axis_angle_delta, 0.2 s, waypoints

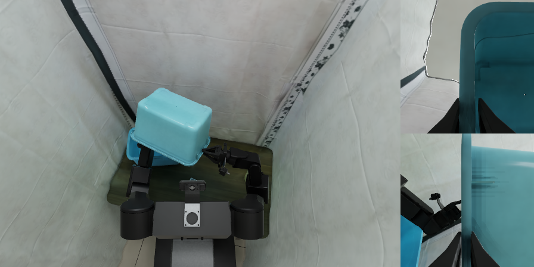R 286 -46 490, 15 98 15, 30 -19 94, 9. L 423 236 499, -26 7 96, -46 -89 -6, 18. Camera -131 -21 1348, 51 -1 -86, 0 -100 1

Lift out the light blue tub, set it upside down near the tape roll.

right position: 0.3 -0.3 0.0; rotation: -0.36 -0.26 -0.89 0.6; gripper: 0.0
left position: 0.8 -0.7 0.4; rotation: -0.92 -0.32 -0.22 2.1; gripper: 0.0
